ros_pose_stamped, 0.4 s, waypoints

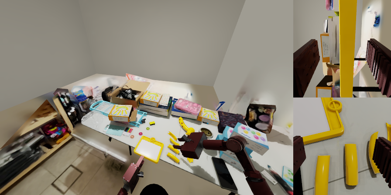R 508 -206 122, 50 56 -66, 75 -66 0, 61. L 461 26 8, 88 -48 2, 1 -1 -100, 45. Base. Camera 95 -1 705, 87 0 -50, 0 -100 1
right_pose: {position: {x: 0.5082, y: -0.2063, z: 0.1219}, orientation: {x: -0.830, y: -0.373, z: -0.377, w: 0.170}}
right_gripper: {position: 0.0608}
left_pose: {position: {x: 0.4613, y: 0.0256, z: 0.0078}, orientation: {x: -0.360, y: 0.602, z: -0.614, w: 0.361}}
left_gripper: {position: 0.0446}
base: {forward: 0.0000, left: 0.0000, turn_left: 0.000}

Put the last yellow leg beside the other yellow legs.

right_pose: {position: {x: 0.5083, y: -0.2061, z: 0.1219}, orientation: {x: -0.830, y: -0.373, z: -0.377, w: 0.170}}
right_gripper: {position: 0.0603}
left_pose: {position: {x: 0.4437, y: 0.0410, z: 0.0038}, orientation: {x: -0.348, y: 0.612, z: -0.616, w: 0.353}}
left_gripper: {position: 0.0448}
base: {forward: -0.0001, left: 0.0000, turn_left: 0.000}
